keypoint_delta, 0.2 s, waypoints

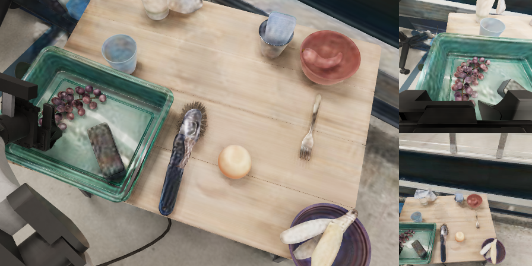R -354 732 316, 27 72 64, 94 -3 -35, 62. Camera 756, 0 92 39, 100 0 0

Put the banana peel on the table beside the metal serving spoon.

R501466495499495502491500505
